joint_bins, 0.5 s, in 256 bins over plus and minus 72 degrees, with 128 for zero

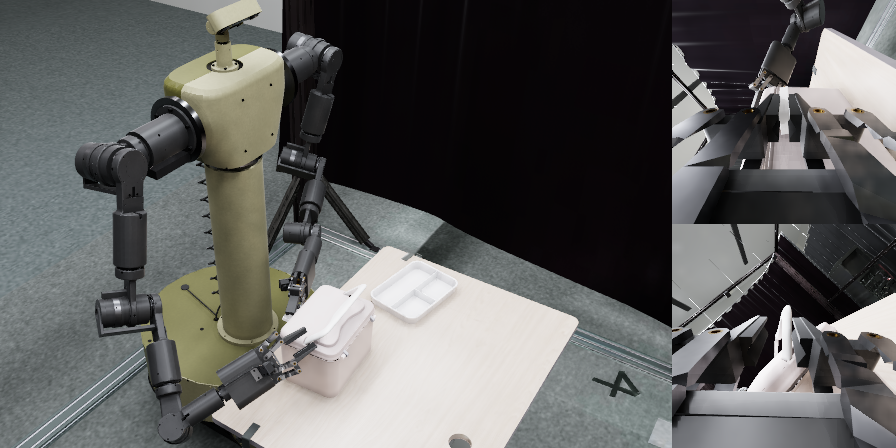R joints -80 70 115 -35 117 110 -72, 473 -330 176, 44 84 32, 68 -8 -73, 28. L joints -82 -107 151 -66 17 -13 89, 346 -216 110, 42 -91 0, 0 0 -100, 7. Camera 1208 -1302 1319, -46 69 -56, 83 56 0

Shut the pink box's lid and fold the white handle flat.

116 120 135 76 125 118 184 98 128 128 128 128 128 128 128 3
